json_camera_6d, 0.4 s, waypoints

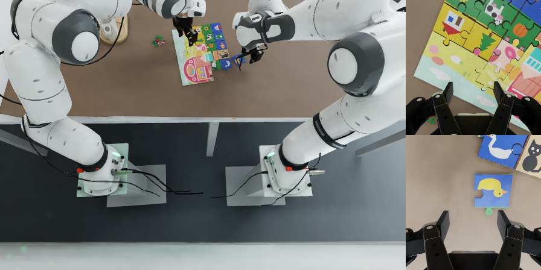R 202 -353 1054, 1 34 94, -48 -82 30, 63. L -79 -439 1082, -1 32 95, 66 71 -24, 70. Camera 913, 1 -33 -94
{"right": {"position": [0.202, -0.353, 1.054], "rotation": [-0.877, 0.455, -0.155, -0.481, -0.825, 0.298], "gripper": 0.063}, "left": {"position": [-0.079, -0.439, 1.082], "rotation": [0.750, -0.622, 0.222, 0.661, 0.713, -0.236], "gripper": 0.070}}

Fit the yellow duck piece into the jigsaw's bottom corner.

{"right": {"position": [0.170, -0.360, 1.076], "rotation": [-0.882, 0.439, -0.172, -0.471, -0.834, 0.286], "gripper": 0.064}, "left": {"position": [-0.136, -0.476, 1.087], "rotation": [0.559, -0.781, 0.279, 0.829, 0.530, -0.179], "gripper": 0.070}}
